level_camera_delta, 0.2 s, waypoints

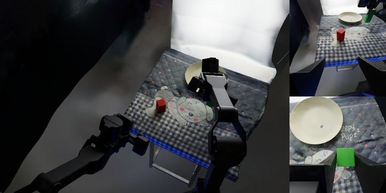R 275 854 589, 32 86 40, 79 -1 -61, 24. L -41 841 443, 46 55 70, 84 -1 -55, 71. Camera 959, 0 82 57, 100 0 0

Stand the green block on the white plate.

R500497550499486500489 L500500500500500500501
